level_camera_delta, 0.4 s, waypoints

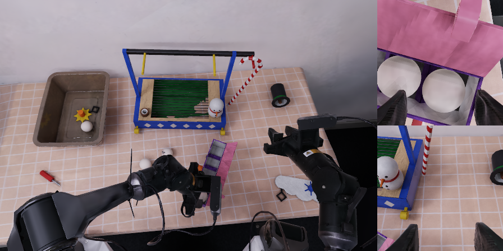R 256 593 267, -13 63 76, 99 2 15, 39. L 48 755 135, 34 94 -4, -10 0 -99, 52. Camera 856, 2 90 43, 100 -2 0

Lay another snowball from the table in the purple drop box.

R499501500500500500501 L496468502500499501501
